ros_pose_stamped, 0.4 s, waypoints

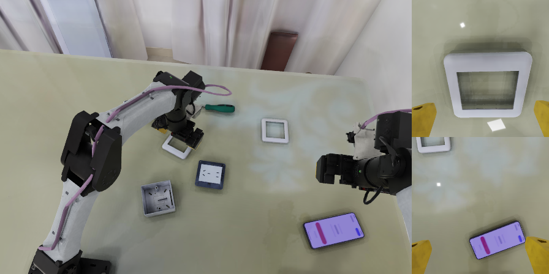R 268 -329 204, 33 -1 -94, -2 -100 0, 92. L 403 94 39, -1 1 -100, -39 -92 0, 94. Camera 10 -17 804, 47 3 -88, 11 -99 2
right_pose: {position: {x: 0.2683, y: -0.3295, z: 0.2043}, orientation: {x: 0.986, y: -0.012, z: 0.169, w: 0.004}}
right_gripper: {position: 0.0923}
left_pose: {position: {x: 0.4027, y: 0.0935, z: 0.0388}, orientation: {x: -0.980, y: 0.199, z: 0.008, w: 0.004}}
left_gripper: {position: 0.0938}

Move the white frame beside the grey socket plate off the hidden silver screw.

right_pose: {position: {x: 0.2683, y: -0.3293, z: 0.2041}, orientation: {x: 0.986, y: -0.012, z: 0.169, w: 0.004}}
right_gripper: {position: 0.0937}
left_pose: {position: {x: 0.4020, y: 0.0902, z: 0.0284}, orientation: {x: -0.979, y: 0.202, z: 0.008, w: 0.004}}
left_gripper: {position: 0.0944}
